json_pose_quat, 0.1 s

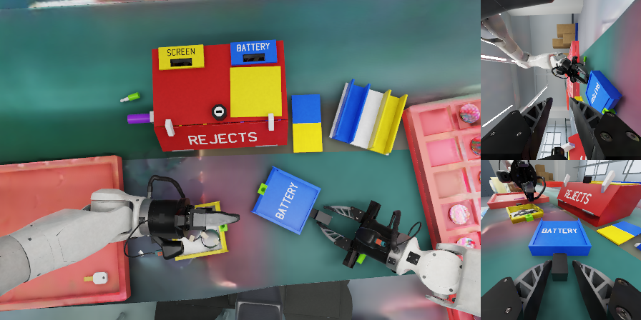R 248 -149 19, 37 79 -50, 91 -43 0, 36. L 256 54 130, -1 -100 0, 2 0 -100, 30. Camera 301 -1 868, 9 5 -99, 0 -100 -5
{"right": {"position": [0.248, -0.149, 0.019], "rotation": [0.269, -0.730, -0.464, -0.423], "gripper": 0.036}, "left": {"position": [0.256, 0.054, 0.130], "rotation": [0.002, 0.009, 0.705, -0.709], "gripper": 0.030}}

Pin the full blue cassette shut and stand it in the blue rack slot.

{"right": {"position": [0.249, -0.146, 0.016], "rotation": [0.270, -0.730, -0.465, -0.422]}, "left": {"gripper": 0.031}}
